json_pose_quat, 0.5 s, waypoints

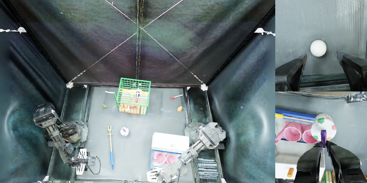R -245 -132 223, 1 0 -100, -11 99 0, 4. L -187 325 46, -1 -28 -96, -100 1 1, 58. Camera -216 10 1234, 44 -1 -90, 1 -100 2
{"right": {"position": [-0.245, -0.132, 0.223], "rotation": [0.004, -0.054, 0.999, -0.001], "gripper": 0.004}, "left": {"position": [-0.187, 0.325, 0.046], "rotation": [0.103, 0.697, -0.703, 0.097], "gripper": 0.058}}

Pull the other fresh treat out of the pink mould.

{"right": {"position": [-0.209, -0.080, 0.203], "rotation": [0.001, -0.137, 0.991, 0.002], "gripper": 0.000}, "left": {"position": [-0.181, 0.322, 0.017], "rotation": [0.101, 0.698, -0.701, 0.104]}}
